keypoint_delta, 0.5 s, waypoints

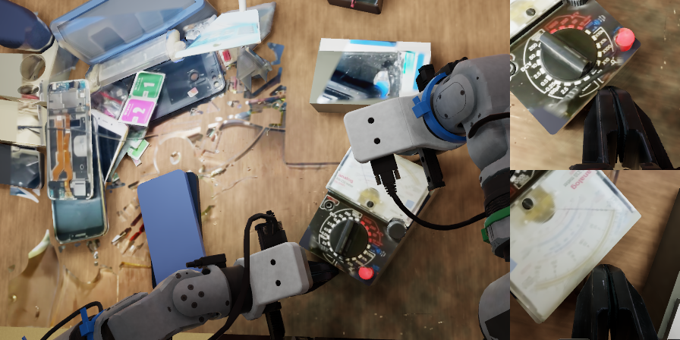R -74 682 149, -51 86 -6, -23 -7 97, 0. L -158 684 15, 71 68 17, 25 -2 -97, 0. Camera 712, -33 93 18, 94 33 0

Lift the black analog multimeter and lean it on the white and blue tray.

R528466480483492511489492512 L494463556504492441515494442
